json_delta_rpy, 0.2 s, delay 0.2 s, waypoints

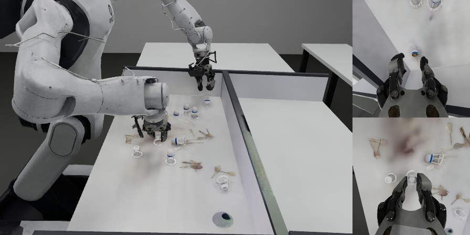R 301 -177 76, 3 50 -86, 100 3 5, 23. L 499 230 89, 13 -28 -95, -86 45 -24, 40. Camera 383 -1096 653, -2 88 -48, 100 2 0

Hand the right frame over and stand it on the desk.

{"right": {"position": {"x": -2.0, "y": 0.0, "z": -24.0}, "rotation": {"roll": -7.6, "pitch": 2.1, "yaw": 0.3}, "grip": 0.00}, "left": {"position": {"x": 9.8, "y": 12.2, "z": -16.0}, "rotation": {"roll": 7.6, "pitch": -3.7, "yaw": 0.1}}}
